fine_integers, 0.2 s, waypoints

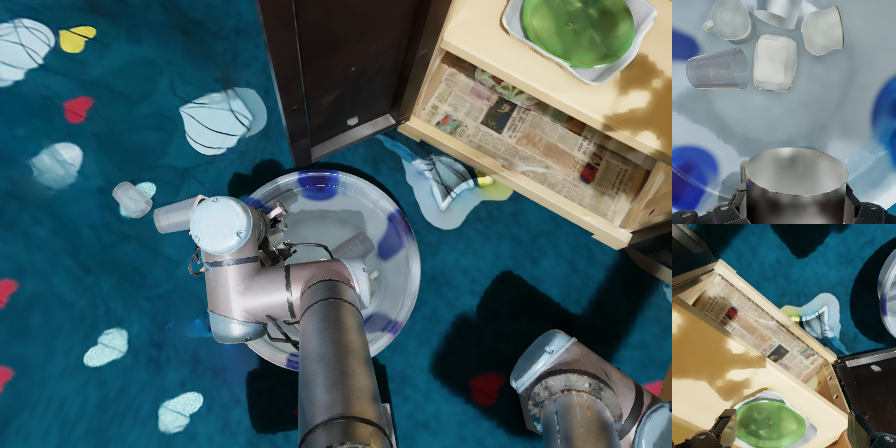R 376 -274 622, 47 3 -88, -2 100 3, 87. L 434 337 236, 21 -3 -98, -45 89 -12, 71. Camera 209 219 1101, 24 -4 -97, -14 -99 0
37627,-27391,62203,-195,26513,411,8733,43415,33656,23599,-6996,28597,-1148,7136

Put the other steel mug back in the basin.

37627,-27392,62204,-194,26513,411,8760,45058,24834,16039,-6892,28632,-1158,3139
